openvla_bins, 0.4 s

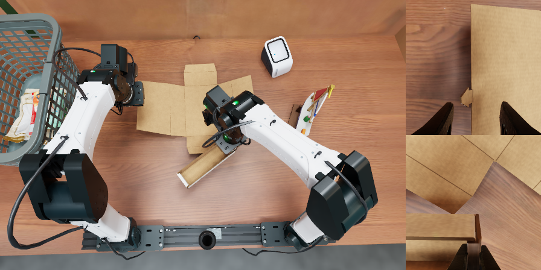R 84 27 726, 3 32 95, 79 -58 17, 9. L -220 -118 749, -1 -2 100, 100 -6 1, 35. Camera 793, 0 -33 -95

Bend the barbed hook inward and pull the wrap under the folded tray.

122 78 140 128 98 36 13 129 128 127 128 128 129 94
